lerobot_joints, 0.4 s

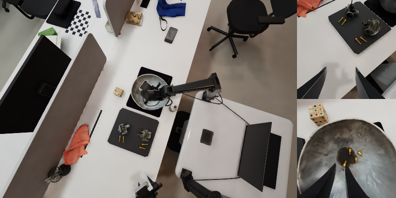R joints 27 112 98 -50 23 39, 451 -146 131, 51 -17 -84, -29 -96 1, 22. L joints 37 77 65 -61 40 67, 286 377 168, 54 -39 -74, -58 -81 0, 59. Camera 378 61 967, 6 -19 -98, -94 -34 1
{"right_j1.pos": 27.0, "right_j2.pos": 111.9, "right_j3.pos": 98.0, "right_j4.pos": -50.1, "right_j5.pos": 23.5, "right_j6.pos": 38.7, "right_grip.pos": 25, "left_j1.pos": 36.5, "left_j2.pos": 76.5, "left_j3.pos": 65.2, "left_j4.pos": -61.3, "left_j5.pos": 40.1, "left_j6.pos": 66.6, "left_grip.pos": 68}

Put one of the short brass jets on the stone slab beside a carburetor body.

{"right_j1.pos": 22.5, "right_j2.pos": 113.8, "right_j3.pos": 90.7, "right_j4.pos": -40.6, "right_j5.pos": 19.5, "right_j6.pos": 37.0, "right_grip.pos": 26, "left_j1.pos": 36.5, "left_j2.pos": 76.5, "left_j3.pos": 65.2, "left_j4.pos": -61.3, "left_j5.pos": 40.1, "left_j6.pos": 66.6, "left_grip.pos": 69}
